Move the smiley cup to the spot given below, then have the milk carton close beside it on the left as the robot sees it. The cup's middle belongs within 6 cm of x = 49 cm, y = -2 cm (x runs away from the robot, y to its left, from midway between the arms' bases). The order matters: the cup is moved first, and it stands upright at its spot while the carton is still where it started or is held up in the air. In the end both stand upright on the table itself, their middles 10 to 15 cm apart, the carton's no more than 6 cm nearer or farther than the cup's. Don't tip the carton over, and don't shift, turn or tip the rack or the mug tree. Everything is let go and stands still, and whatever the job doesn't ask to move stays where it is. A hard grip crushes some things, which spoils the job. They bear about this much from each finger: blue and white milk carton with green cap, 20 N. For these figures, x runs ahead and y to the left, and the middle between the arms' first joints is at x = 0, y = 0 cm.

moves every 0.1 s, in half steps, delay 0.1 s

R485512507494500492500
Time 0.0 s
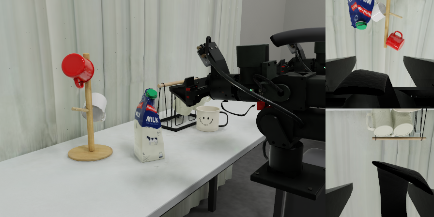C514 R596527533424507565435500424084 L511530435424507565436504424084

R471524512489500486500
R460526521484502482494
R454522526482504481494
R448526528481504479492
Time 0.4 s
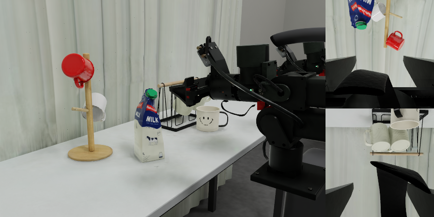C514 R590534535426525562436502423081 L511530435424507564436504424084

R445532528481504479494
R460522521486504486500
R460522521483504485494
R453532524478502479495
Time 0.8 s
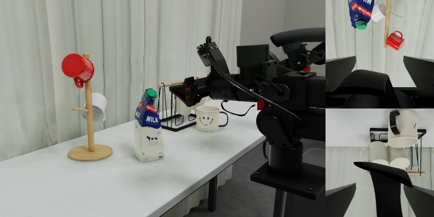C514 R580541539432543559436502424073 L511530435424507564436504424084

R464532518482502481500
R464536516482502481495
R452540520479502476495
R462534517482502481500
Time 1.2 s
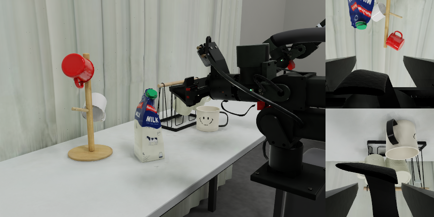C514 R571547543439559553435502424066 L511530435424507564436504424084

R464536516485502484492
R456544519484502482493
R450546521484502482500
R464536516486502486500
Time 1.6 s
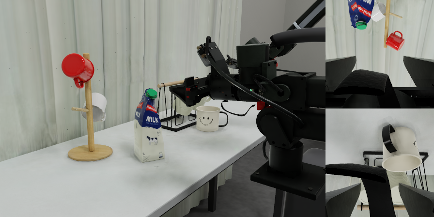C514 R563555548448571547435502424059 L511530435424507564436504424084

R474534513489500489492
R479534512489500489492
R483534511489502489500
R487528510491502492500
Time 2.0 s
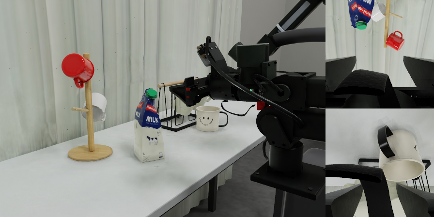C514 R557561550454578542435502424051 L511530435424507564436504424084

R491524507492502493500
R493522508493502495500
R492518506495502494500
R495518507495502494500
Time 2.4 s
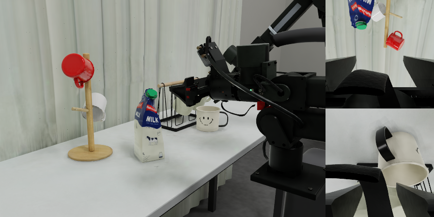C514 R554564552457582539435502424051 L511530435424507564436504424084

R495518507496502495500
R495518507496502495500
R498514504495502497500
R501508502
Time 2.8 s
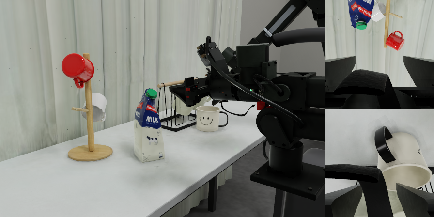C514 R553567553459583537435502424051 L511530435424507564436504424084

R503508500
R501506502
R501506502
R503506500
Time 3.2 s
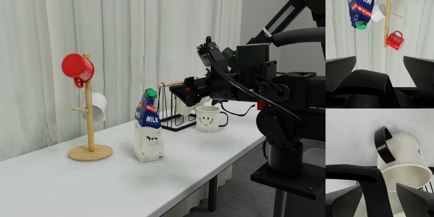C514 R552567553460584537435502424051 L511530435424507564436504424084

R503506500
hold
hold
hold
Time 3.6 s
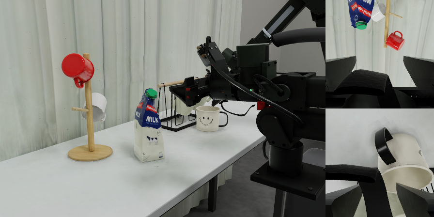C514 R553568553460584536434501425051 L511530435424507564436504424084

hold
R487524513502500499490
R474546528502500499490
R469552535500500500494
R475532527
R484518515502498503490
